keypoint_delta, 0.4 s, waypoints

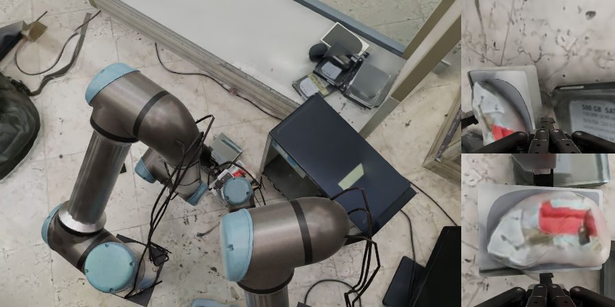R 49 1373 271, 11 98 14, 74 -17 66, 0. L -33 1379 364, 51 84 -19, -47 46 75, 0. Camera 1436, 0 96 30, 100 0 0

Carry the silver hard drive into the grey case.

R522498479502499506504499504 L534501479500499493498499492
